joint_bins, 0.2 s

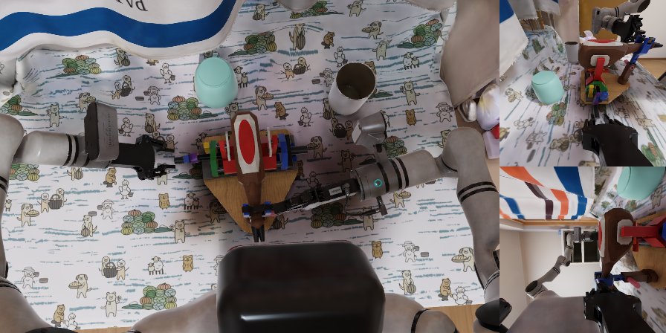R joints 16 105 -101 -56 -63 -98 -204, 192 -30 184, -21 97 -7, 0 -7 -100, 11. L joints -28 -87 111 46 72 76 -74, 324 186 49, 3 -71 -71, -100 -4 0, 29. Camera 109 28 964, 20 -1 -98, -7 -100 0

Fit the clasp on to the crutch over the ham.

133 132 129 149 130 120 113 0 128 128 128 128 128 128 128 118
